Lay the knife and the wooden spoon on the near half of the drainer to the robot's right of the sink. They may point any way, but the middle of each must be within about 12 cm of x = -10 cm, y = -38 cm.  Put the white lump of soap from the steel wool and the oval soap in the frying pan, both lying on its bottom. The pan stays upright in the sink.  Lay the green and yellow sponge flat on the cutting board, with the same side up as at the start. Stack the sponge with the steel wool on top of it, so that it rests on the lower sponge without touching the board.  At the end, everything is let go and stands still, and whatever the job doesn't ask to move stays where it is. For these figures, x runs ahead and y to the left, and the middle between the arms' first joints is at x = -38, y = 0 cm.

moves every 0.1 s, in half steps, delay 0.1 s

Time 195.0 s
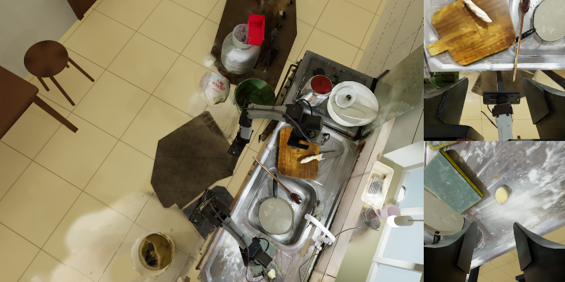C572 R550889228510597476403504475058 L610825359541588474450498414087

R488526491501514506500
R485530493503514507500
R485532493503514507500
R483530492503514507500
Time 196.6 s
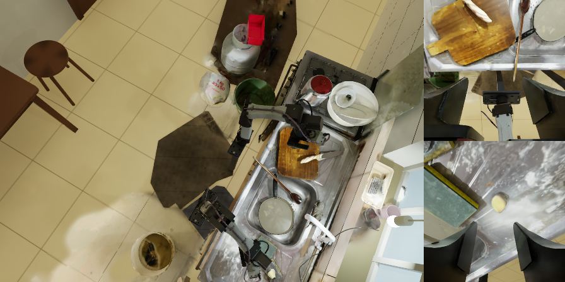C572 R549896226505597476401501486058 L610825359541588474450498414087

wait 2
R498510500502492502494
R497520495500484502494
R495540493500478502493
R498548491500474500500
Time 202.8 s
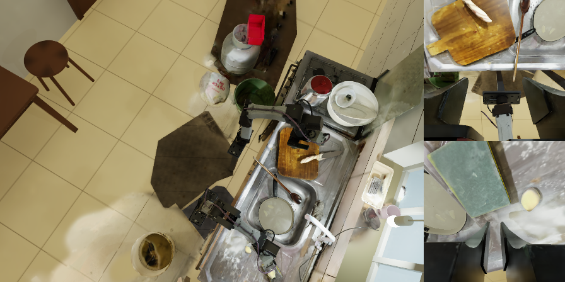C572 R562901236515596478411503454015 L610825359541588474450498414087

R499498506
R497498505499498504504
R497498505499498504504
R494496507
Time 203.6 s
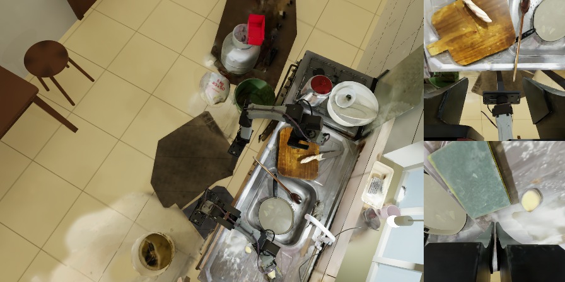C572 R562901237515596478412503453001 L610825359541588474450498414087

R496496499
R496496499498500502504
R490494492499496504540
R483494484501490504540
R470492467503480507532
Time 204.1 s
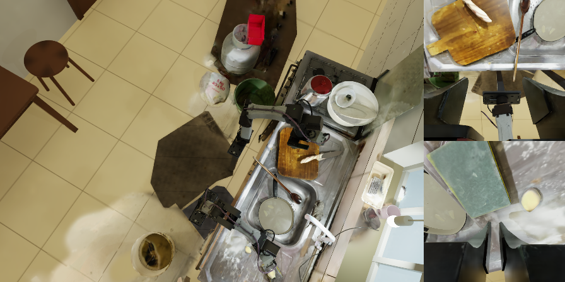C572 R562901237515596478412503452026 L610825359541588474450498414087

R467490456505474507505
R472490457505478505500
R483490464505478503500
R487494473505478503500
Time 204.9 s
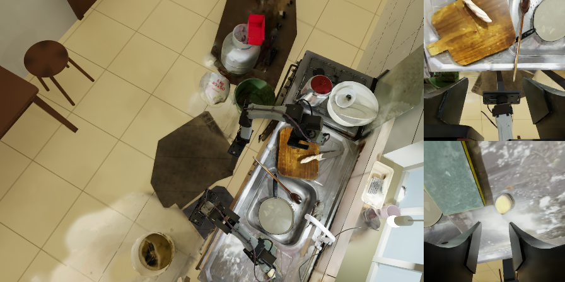C572 R554900229511598482423497437043 L610825359541588474450498414087

R492496480506488501500
R492496480506490501500
R494496480506490499500
R498496483504494499500
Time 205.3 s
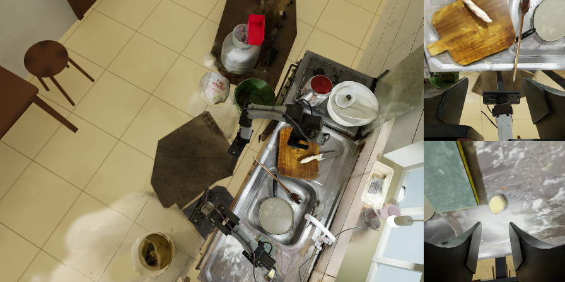C572 R552900227510598484426496432043 L610825359541588474450498414087

R503498488
R504498491
R506498491
R506498491
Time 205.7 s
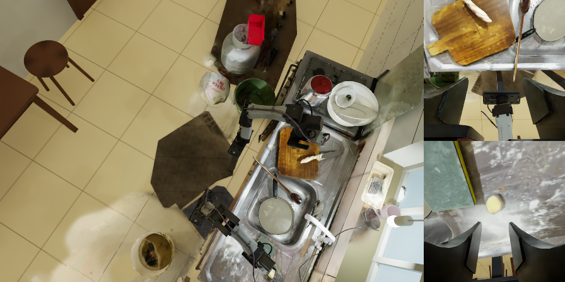C572 R551900226510598484428496431043 L610825359541588474450498414087

R506498491
R504498493
R501498496
hold
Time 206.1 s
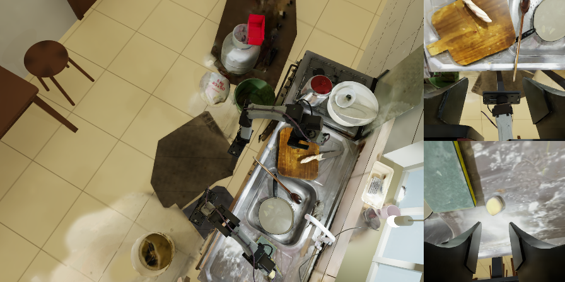C572 R552899225511598485428497431043 L610825359541588474450498414087

hold
hold
hold
R502520498
R502536498
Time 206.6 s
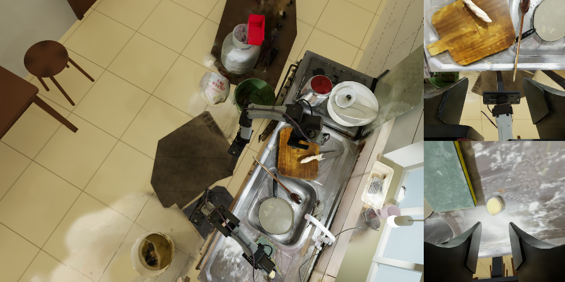C572 R552899225511598486428498431043 L610825359541588474450498414087

R505540497
R505540497
R504538499
R502538500
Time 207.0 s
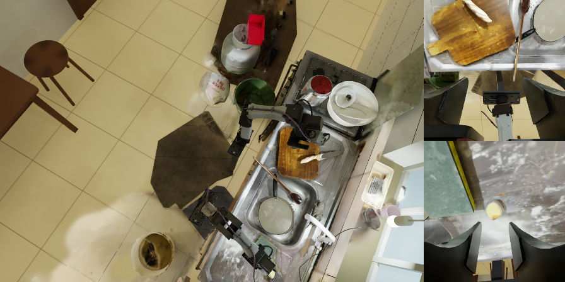C572 R552904225509599487428498431043 L610825359541588474450498414087

R502538502
R502532502
R502530502
R500530502
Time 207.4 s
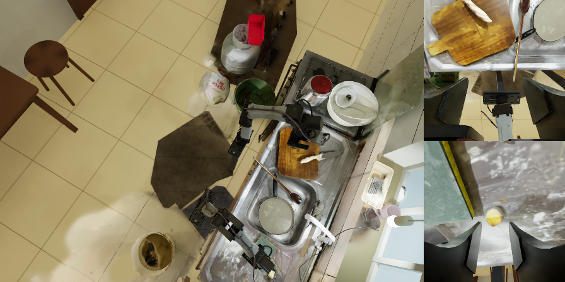C572 R552907225510599487428498431043 L610825359541588474450498414087

R499532504
R499528506
R499522504
R499516504
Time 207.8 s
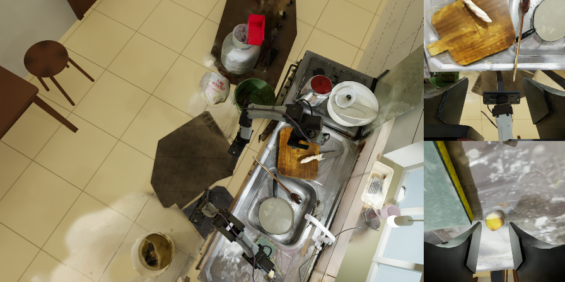C572 R552909225510599487428498431043 L610825359541588474450498414087

R499516504
R497516505
R497516505
R497512505
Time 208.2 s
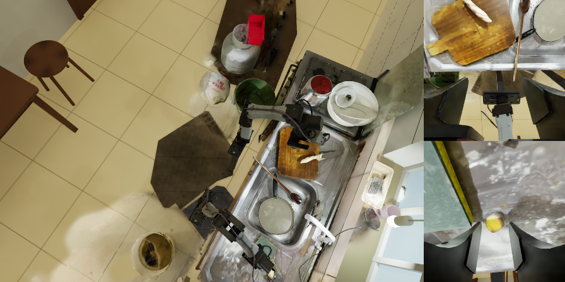C572 R552910225510599487428498431043 L610825359541588474450498414087

R502506502
hold
hold
hold
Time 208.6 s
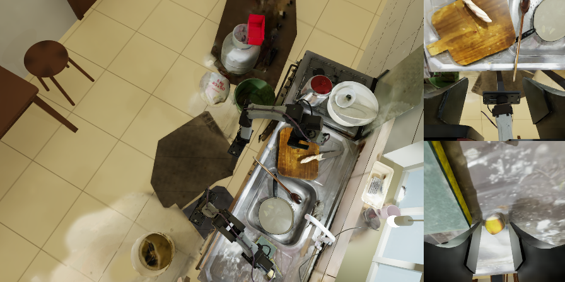C572 R552911225511598486428498431043 L610825359541588474450498414087

hold
hold
R498500502500500500494
R498500502500500500494
R498498500500500500488
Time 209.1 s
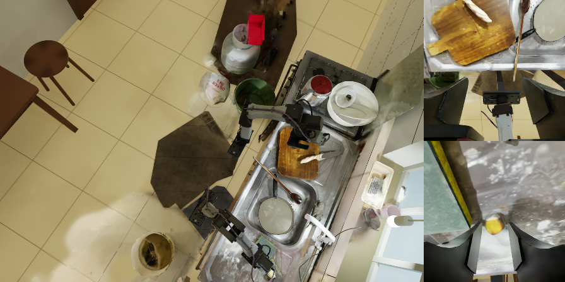C572 R552912225511598486428498431040 L610825359541588474450498414087

R500498500500500500488
R500498500500500500488
R500498500500500500488
R500498500500500500494
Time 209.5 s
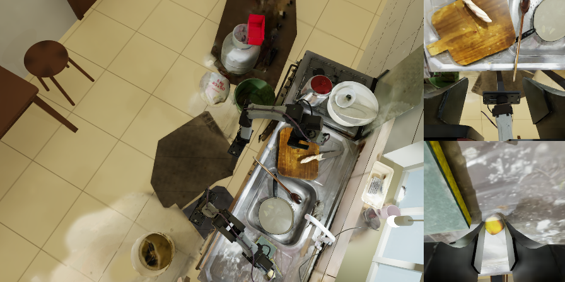C572 R552912225510598486428498431031 L610825359541588474450498414087

R500498500500500500494
R500498500500500500494
R500498500500500500504
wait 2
R500488500
R500478500
R502452498
R502426498
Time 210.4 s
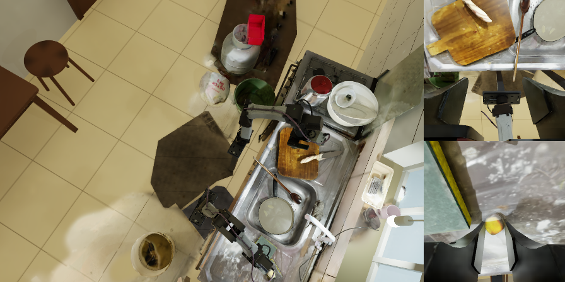C572 R552912225510599486428498431031 L610825359541588474450498414087

R512394503
R524370503495498493500
R542392523493494492500
R553428548495490493500
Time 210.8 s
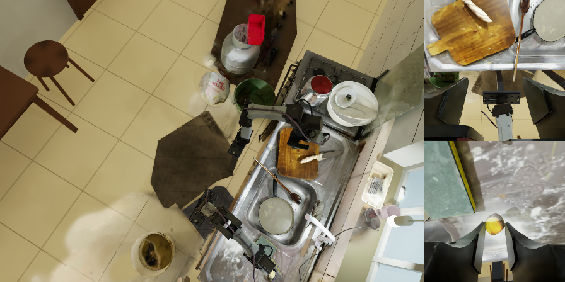C572 R554901225511598485428498431031 L610825359541588474450498414087

R559464566499488496500
R562480564497490495500
R566482555495492493500
R571486552493492492500
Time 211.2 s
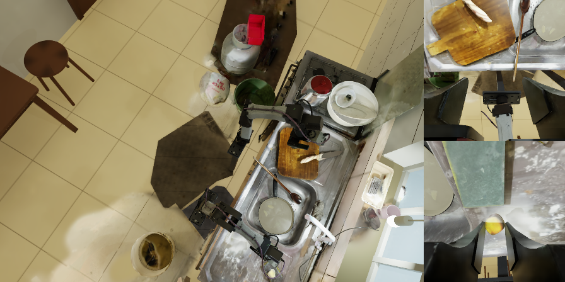C572 R562897236514598487434499424031 L610825359541588474450498414087

R575490549492492490500
R580494546490492490500
R581504542490492490500
R584510538488492489500
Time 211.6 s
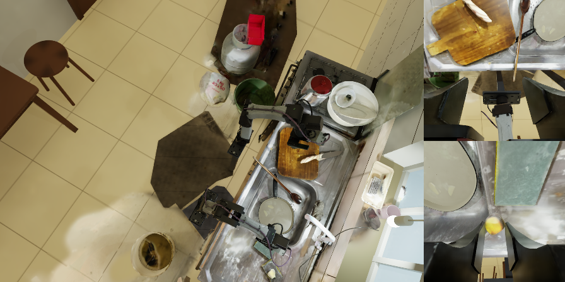C572 R571897247517598488441501419031 L610825359541588474450498414087

R587518535488492487500
R587522533487492485500
R585530531487492485500
R584536528487492483500
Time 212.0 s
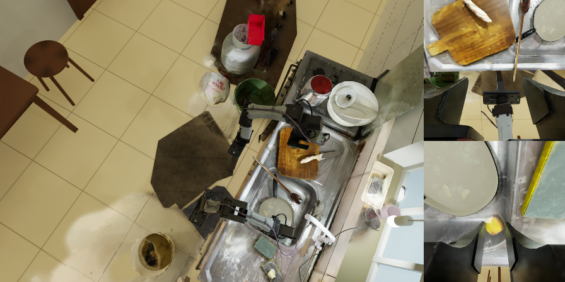C572 R580902256520597488447500415031 L610825359541588474450498414087

R581546524487492483500
R580552519487492483500
R575560514487492483500
R571564513487492483500
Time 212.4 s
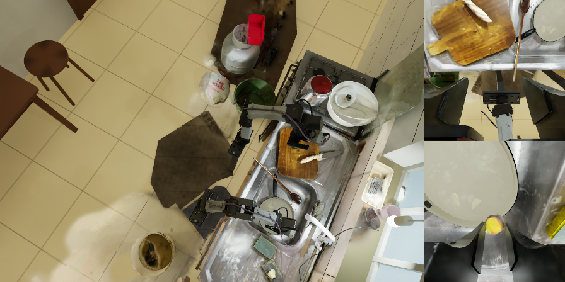C572 R587912263523597488453500412031 L610825359541588474450498414087

R564566508487494483500
R554562504489496483500
R544550497489498485500
R532542493490500488500
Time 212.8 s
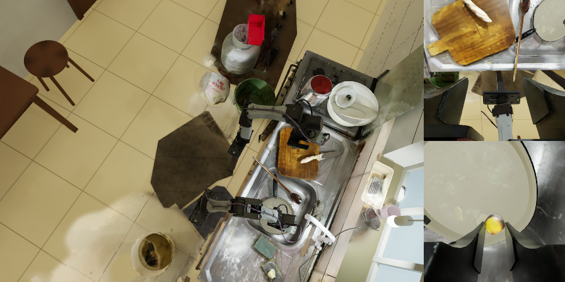C572 R593923266527595487457500410031 L610825359541588474450498414087

R524540493492500490500
R516540493493500494500
R511538494493500496500
R509532496493500496500
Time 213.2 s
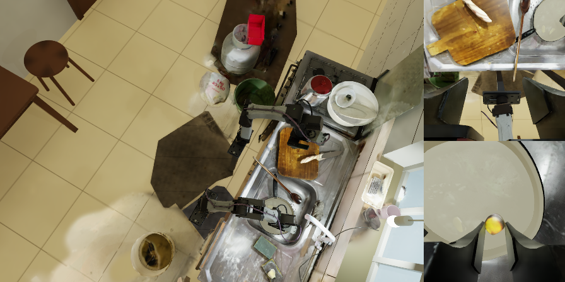C572 R595928266530594486457500410031 L610825359541588474450498414087

R510522494493500496500
R509520496493500496500
R507524495495500497500
R507528495494500499500
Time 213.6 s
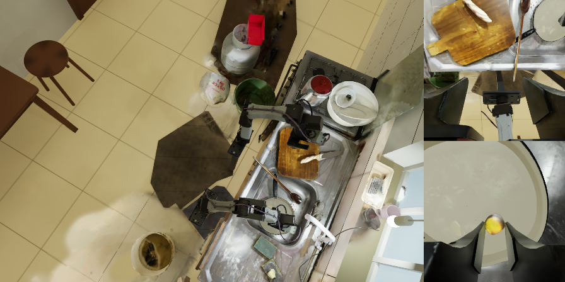C572 R595931266531594486457500410031 L610825359541588474450498414087

R505530497494500499500
R505524497494500499500
R507514495495500497500
R507508495495500497500
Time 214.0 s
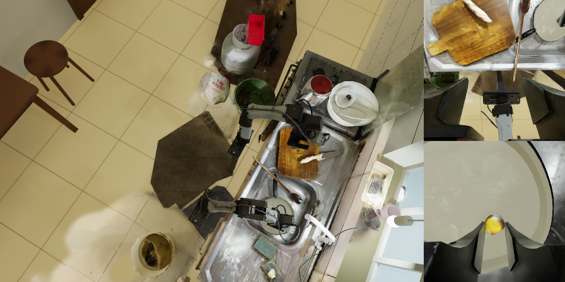C572 R595933266530594486457500410031 L610825359541588474450498414087

R507508495494500499500
R505508497494500499500
R505510497494500499500
R505508497
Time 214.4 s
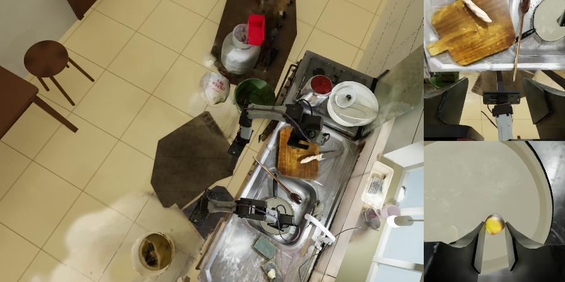C572 R596934266531594485457500410031 L610825359541588474450498414087

R503506497
R503502497
hold
hold
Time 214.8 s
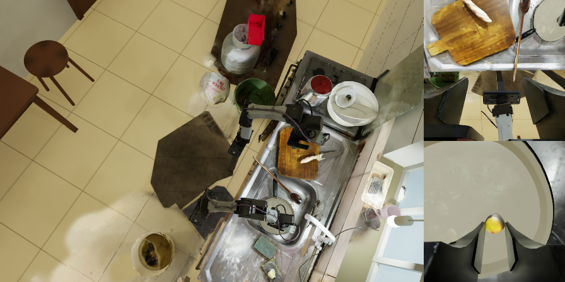C572 R596934265531594484457499410031 L610825359541588474450498414087

hold
hold
R500500500500500500517
R500500500500500500517
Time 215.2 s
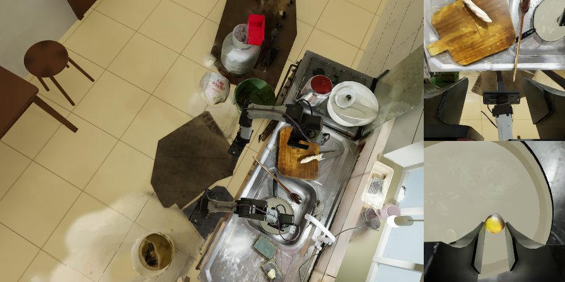C572 R596935265531594483457498410033 L610825359541588474450498414087

R500500500500500500513
hold
hold
hold
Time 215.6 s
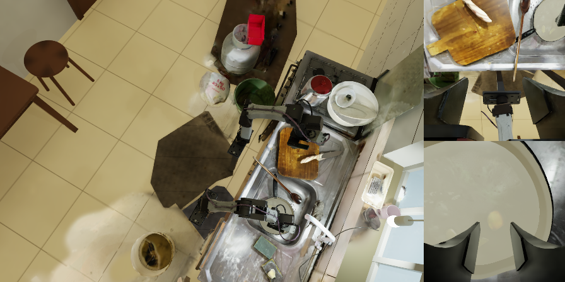C572 R596935265531594483457498410047 L610825359541588474450498414087

R500478500
R500456500
R495414497500508500500
R491372494498516498500
R491332484497524495500
R495360485497520493500
R484366480498524498500
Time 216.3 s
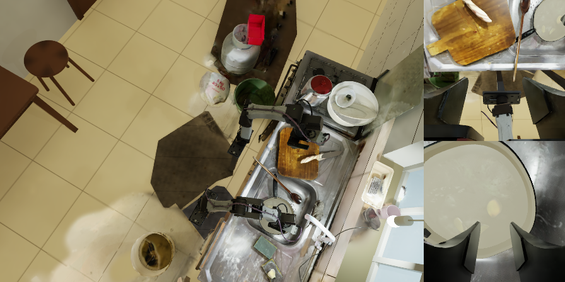C572 R596921264532593480452498412047 L610825359541588474450498414087

R474390460500528502521
R470388438500532502521
R477396415498532498513
R480408404497530495500
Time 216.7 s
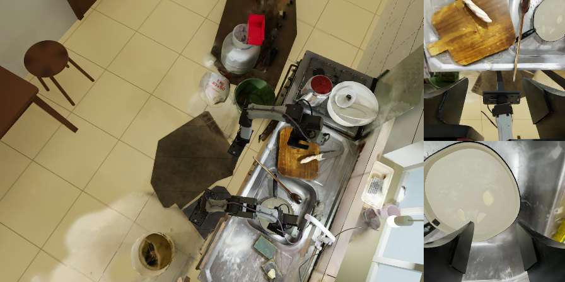C572 R593909260528593477444497417067 L610825359541588474450498414087

R478426403497526495500
R477436409499524496500
R481436410499520496500
R487434407497520493500
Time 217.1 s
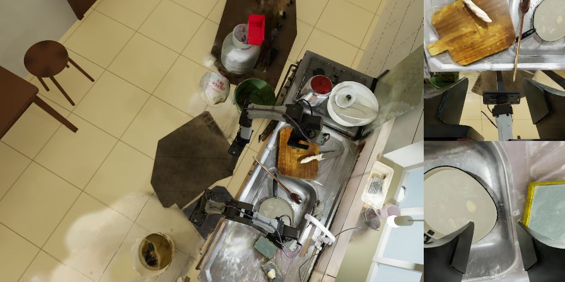C572 R590905245524593473433496426068 L610825359541588474450498414087

R489436410497518493500
R484444411497516495500
R480452412498514498500
R478460413500514500500
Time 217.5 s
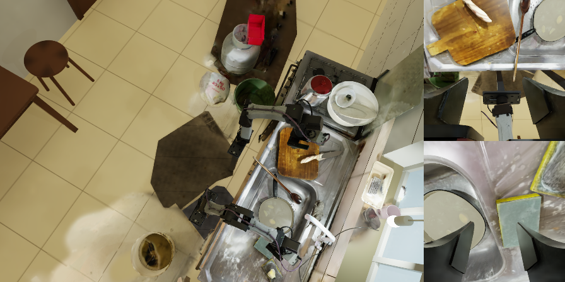C572 R589898231525591468425497434068 L610825359541588474450498414087

R478466413500516502500
R475474417502516502500
R473478418503514503500
R470476420503514503500
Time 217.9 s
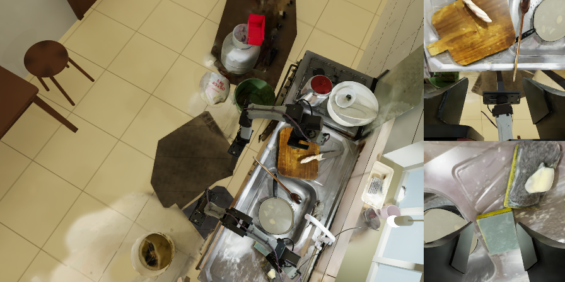C572 R587895217523590464419498442068 L610825359541588474450498414087

R477480444503510503500
R479480455503508503500
R482482461503506503500
R485482458503506503500
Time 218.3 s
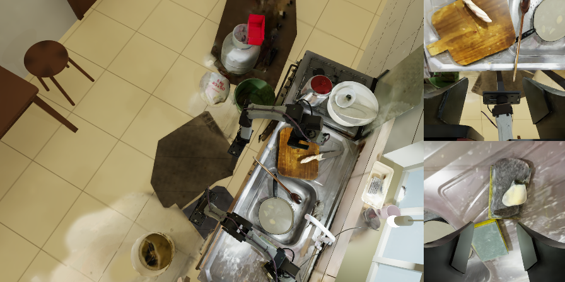C572 R585893207521590462415497447068 L610825359541588474450498414087

R480482459503508503500
R479484465503506503500
R481484473503506503500
R485486476503504503500
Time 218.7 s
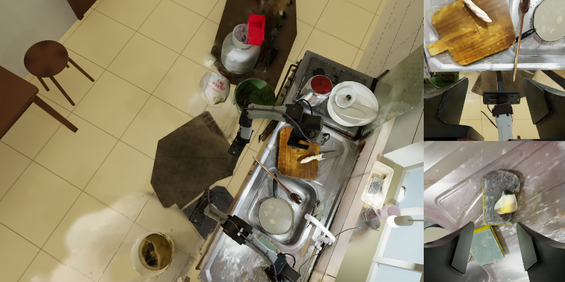C572 R584892201519590461413497450068 L610825359541588474450498414087

R485486476
R483486476504504501500
R482486478504504501500
R484484480
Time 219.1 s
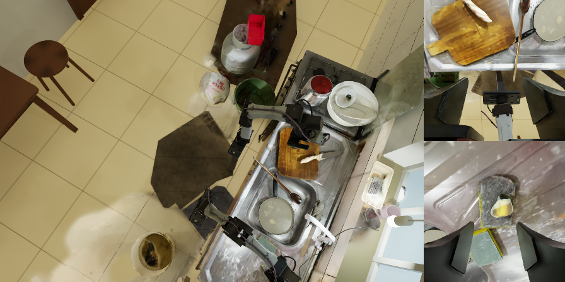C572 R583892198518590461412497452068 L610825359541588474450498414087

R486486487
R490488492
R489488494
R491488494
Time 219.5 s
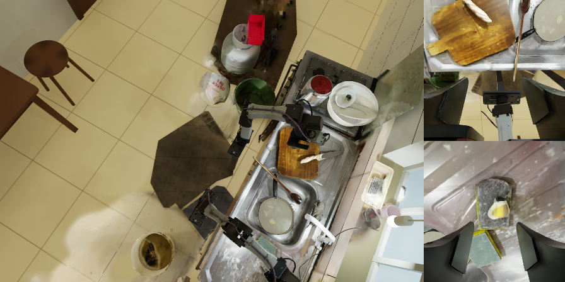C572 R583891197518590461412497453068 L610825359541588474450498414087

R491488494
R491488494
R491490496
R494496499
